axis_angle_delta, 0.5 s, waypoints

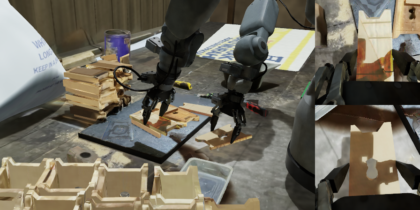R 257 98 42, 14 31 -94, 90 -43 -1, 91. L 430 247 126, 33 -7 -94, -22 -97 0, 66. Camera -52 1023 551, 47 -79 -38, -86 -51 0

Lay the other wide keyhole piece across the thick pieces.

right position: 14.9 -2.4 3.9; rotation: 0.02 -0.03 1.00 9.3; gripper: 8.7
left position: 0.0 0.0 0.0; rotation: 0.67 0.50 0.55 0.1; gripper: 2.5
